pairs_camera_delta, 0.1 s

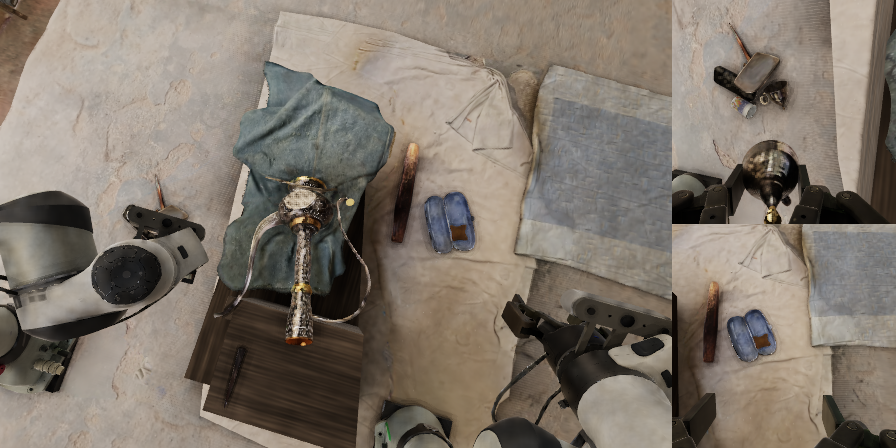R 332 133 640, 14 -28 95, 96 26 -6, 87. L -346 84 789, -29 8 95, 92 29 26, 48. Camera 1045, 0 -17 -99

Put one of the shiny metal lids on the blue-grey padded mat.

R: grip=+1 | L: position x=+1 y=+48 z=-85 rotation rx=-1.1 ry=+3.4 rz=+0.4 grip=-40
